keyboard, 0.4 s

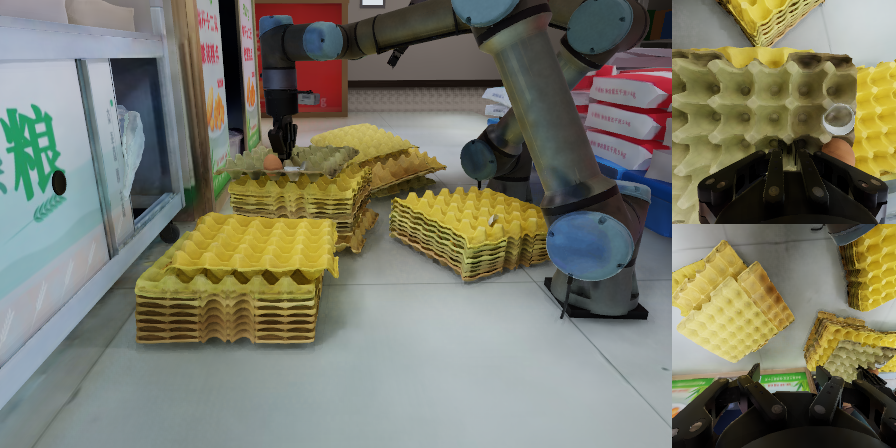R 163 30 1516, -48 88 1, -6 -2 -100, 88. L -122 244 1137, 2 100 -1, -25 -1 -97, 17. Camera 453, 0 33 94, 100 0 0

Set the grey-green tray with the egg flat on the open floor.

L> a8 r17 s110 e10 x17
